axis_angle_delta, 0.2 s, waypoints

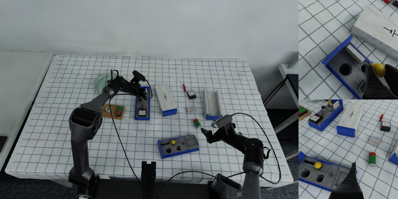R 237 -246 170, 66 43 -62, 55 -84 0, 70. L 463 74 99, 35 -50 -79, -69 -71 14, 21. Camera -133 21 928, 55 2 -83, 5 -100 1

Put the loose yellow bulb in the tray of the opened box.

right position: 0.0 0.0 0.0; rotation: -0.64 -0.48 0.60 0.1; gripper: 7.0
left position: -0.1 0.0 -0.5; rotation: 0.14 0.92 -0.36 0.1; gripper: 1.5
